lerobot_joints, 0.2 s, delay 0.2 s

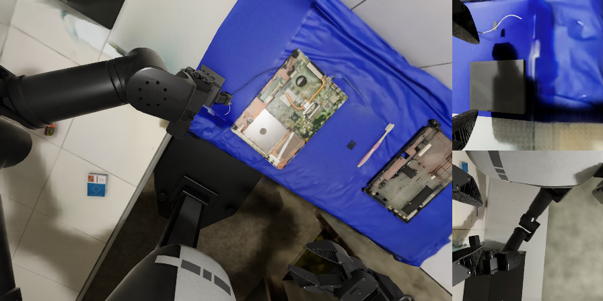R joints 24 -38 -18 -125 -47 3 84, 248 -145 367, -6 100 7, 100 5 8, 59. L joints -59 49 -79 -90 -54 -39 -58, 447 211 35, 19 0 -98, 1 100 0, 92. Camera 433 153 709, -21 -14 -97, 54 -84 0
{"right_j1.pos": 23.9, "right_j2.pos": -38.5, "right_j3.pos": -17.9, "right_j4.pos": -125.4, "right_j5.pos": -46.6, "right_j6.pos": 3.4, "right_j7.pos": 84.4, "right_grip.pos": 64, "left_j1.pos": -58.6, "left_j2.pos": 49.0, "left_j3.pos": -79.2, "left_j4.pos": -89.7, "left_j5.pos": -54.5, "left_j6.pos": -38.9, "left_j7.pos": -57.6, "left_grip.pos": 100}

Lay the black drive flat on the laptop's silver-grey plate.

{"right_j1.pos": 23.9, "right_j2.pos": -38.5, "right_j3.pos": -17.9, "right_j4.pos": -125.4, "right_j5.pos": -46.6, "right_j6.pos": 3.4, "right_j7.pos": 84.4, "right_grip.pos": 65, "left_j1.pos": -58.0, "left_j2.pos": 50.0, "left_j3.pos": -79.2, "left_j4.pos": -90.1, "left_j5.pos": -55.0, "left_j6.pos": -38.5, "left_j7.pos": -56.7, "left_grip.pos": 100}
